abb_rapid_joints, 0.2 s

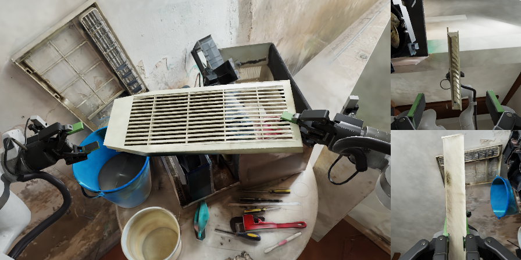R joints 3 -52 -15 -154 85 116 -13, 402 -194 569, 51 86 0, 0 0 -100, 21. L joints -31 -45 56 -138 -58 103 17, 420 320 550, 33 -94 4, 0 4 100, 91. Camera 0 3 1140, 57 5 -82, -4 -100 -9
T_ROB_R: MoveAbsJ [2.8,-52.1,-15.0,-154.1,84.6,116.3,-12.5], vmax, fine, tool0;
T_ROB_R: g_MoveTo 20.6;
T_ROB_L: MoveAbsJ [-30.5,-45.2,56.2,-137.5,-58.3,103.4,16.7], vmax, fine, tool0;
T_ROB_L: g_MoveTo 90.8;

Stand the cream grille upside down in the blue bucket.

T_ROB_R: g_MoveTo 0.0;
T_ROB_L: MoveAbsJ [-30.6,-45.3,55.3,-138.1,-58.9,104.3,16.9], vmax, fine, tool0;
T_ROB_L: g_MoveTo 74.9;
